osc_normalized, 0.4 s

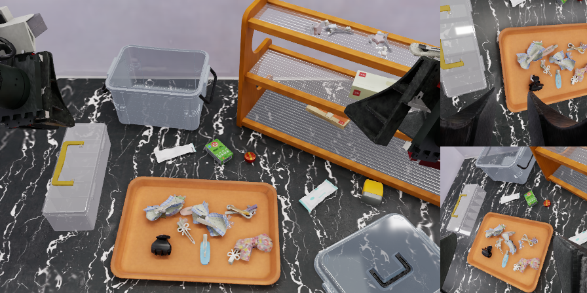R 261 -205 362, 88 43 -21, 28 -82 -49, 92. L 336 245 271, 59 -34 -73, -14 -94 31, 28. Camera -115 -3 734, 65 0 -76, 1 -100 0

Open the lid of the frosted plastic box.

[0.000, 0.000, 0.000, 0.000, 0.000, 0.000, -1.00, 0.161, 0.128, -0.219, 0.160, 0.247, 0.055, 0.39]
